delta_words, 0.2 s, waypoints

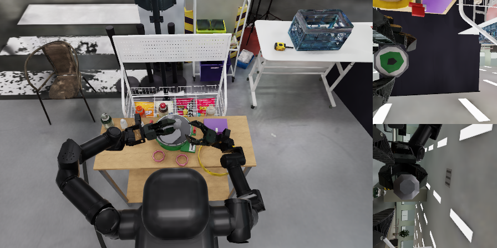R 7 1036 645, -91 -36 21, 23 -2 97, 72. L -47 1012 657, 95 -7 29, -7 -100 -2, 52. Camera 1361, 1 84 55, 100 -1 0

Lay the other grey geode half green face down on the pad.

R left 16 up 7 away 4 tipaway 1 tipleft 1 L right 0 tipaway 0 close 10
